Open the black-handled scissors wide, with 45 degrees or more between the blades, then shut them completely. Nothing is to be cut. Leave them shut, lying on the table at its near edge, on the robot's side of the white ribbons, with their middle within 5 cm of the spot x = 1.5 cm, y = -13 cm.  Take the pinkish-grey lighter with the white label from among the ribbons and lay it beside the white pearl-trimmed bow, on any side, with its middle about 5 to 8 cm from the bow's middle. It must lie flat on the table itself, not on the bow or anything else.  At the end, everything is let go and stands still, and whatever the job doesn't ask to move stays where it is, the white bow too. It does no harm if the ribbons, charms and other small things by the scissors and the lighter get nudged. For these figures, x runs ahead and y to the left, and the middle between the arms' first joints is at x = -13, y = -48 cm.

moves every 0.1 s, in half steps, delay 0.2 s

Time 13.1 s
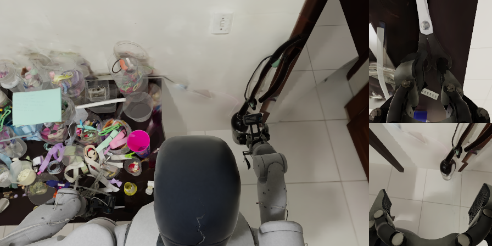C566 R558789377488558581599499515121e569784254 L397834302515598509495509401013e366716246

L499502493
L500502494
L500502494
L500502494
L500502494
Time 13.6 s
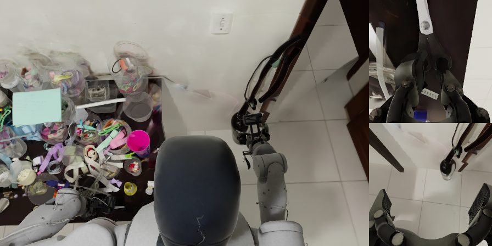C566 R558789377488558581599499515121e569784254 L397834302515598508495509401013e366716246

L500502494
L500502494
L500502494
L500502494
L500502494498500499514
L500502494498500499506
L500490496
L499476497
L504452523505504498500
L509434542508508497500
L511452565512512496505
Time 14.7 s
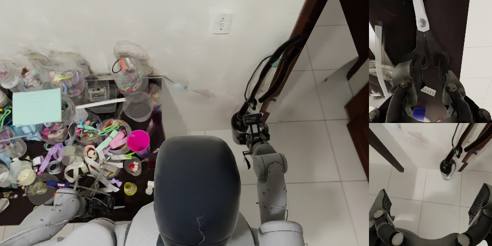C566 R558789377488558581599499515121e569784254 L397833301515599507494508400019e366716243

L513476574513514494505
L512488567509512495500
L512492567508512497507
L513494570510514496506
L511494569510514496500
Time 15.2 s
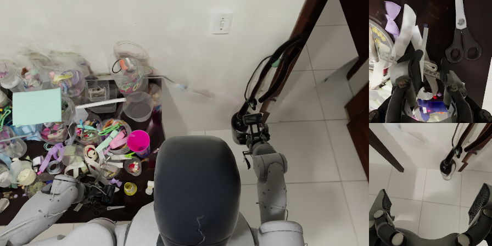C566 R558789377488558581599499515121e569784254 L400823314520597512485516402023e365715247

L510498566508512497505
L513498565506510496505
L510498556505510498500
L506500535504508500500
L504504527
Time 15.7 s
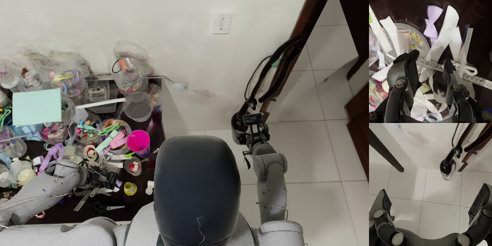C566 R558789377488558581599499515121e569784254 L403823333527595518475524406032e364710267

L506506524501502498500
L506504524501504498500
L503506519
L504504517
L505502515502502501500
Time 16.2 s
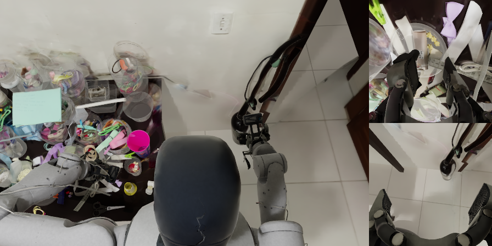C566 R558789377488558581599499515121e569784254 L404823340528594518472526408033e365707277

L505500515
L504500512
L504500512501502498500
L504502512
L502500512
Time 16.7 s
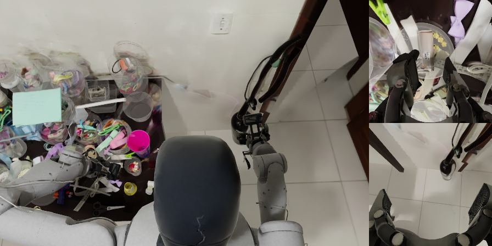C566 R558789377488558581599499515121e569784254 L405824342528594519471527408033e366706282

L502498505
L503498503
Le503492508
Le503492508
hold
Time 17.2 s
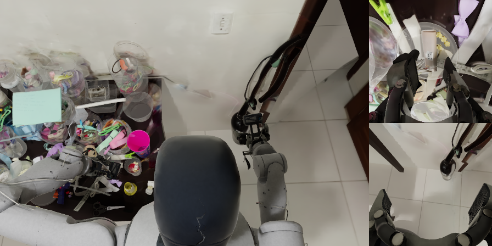C566 R558789377488558581599499515121e569784254 L405825344529594518470527408033e367706284

hold
hold
hold
hold
hold
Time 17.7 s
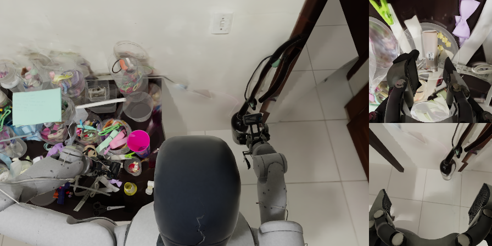C566 R558789377488558581599499515121e569784254 L405824344529594518470527408033e367705285

hold
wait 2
L499512504499494502500
L498524510497486501500
L497528507493486501500
L497526507492488503500
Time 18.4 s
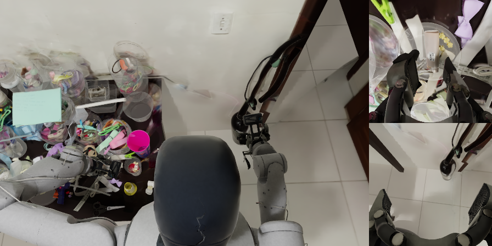C566 R558789377488558581599499515121e569784254 L406826345528594519474527407033e368705287

L498522506492494503500
L499518502490498503500e524492548
L499516502488500502500e528488550
L497514503490502504500
L495508502494500504468
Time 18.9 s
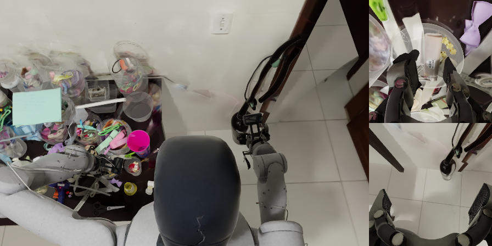C566 R558789377488558581599499515121e569784254 L406831347526595515481521404033e372705296

L499504497497500501468
L498502499500500500481
L498502499500500500483
L498502499500500500483
L499502497500500500483
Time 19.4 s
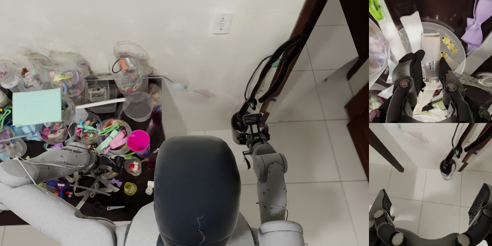C566 R558789377488558581599499515121e569784254 L405832347525596511480516403019e374705300

L499492493
L496484488
L497472481
L496468477e484478465
L496462477e481480456
L494456476
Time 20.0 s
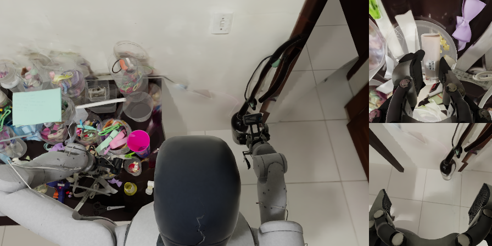C566 R558789377488558581599499515121e569784254 L405829344524596510480515403019e372703295

L500470489
L504488501
L501496503
hold
hold
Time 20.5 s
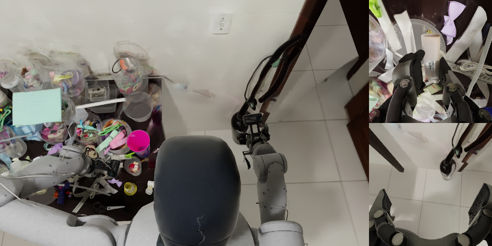C566 R558789377488558581599499515121e569784254 L404823340525596511480516403019e368701286

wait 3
L511500472
L522502444
L529502434
L529500438
L530498436
L533498440
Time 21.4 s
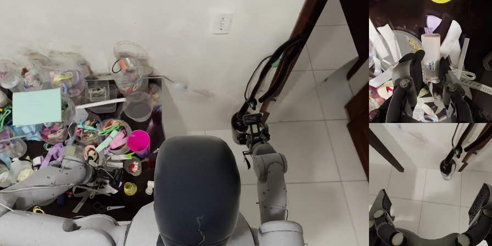C566 R558789377488558581599499515121e569784254 L407823329523597510479515403019e365705276

L543498452504496495490e507542419
L539500446e506506453
L537504439
L550508455503500499490
L564510469
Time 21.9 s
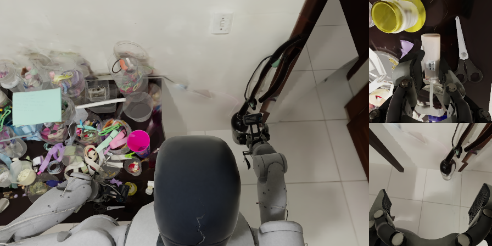C566 R558789377488558581599499515121e569784254 L415823314524597511479516403019e365718254

L569510472501502496490e489470577
L566510479505502498490e496500554
L563512478
L572508486505500498490
L577506501518498492490
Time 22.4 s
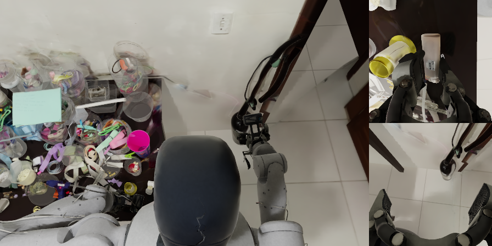C566 R558789377488558581599499515121e569784254 L430826306523596514479519404019e365719259

L571508500524500494490
L552508495517500496490
L542506497515500495490
L535506503517500496490
L533506498514500497490
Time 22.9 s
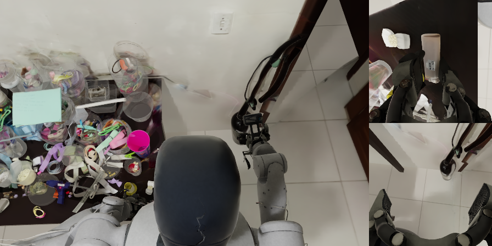C566 R558789377488558581599499515121e569784254 L446828306526592529480534408019e370736248

L524506499512498498490
L512512498
L501516498
L498516499
L499512502
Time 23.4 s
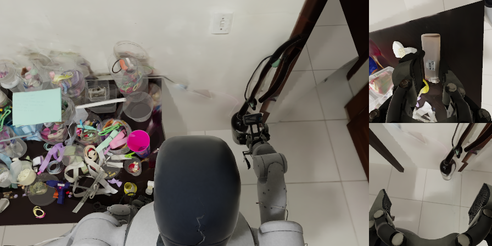C566 R558789377488558581599499515121e569784254 L451830307528588538481544412019e373741244

L500512500
L500510500
L498512499
L497510501
L498506499
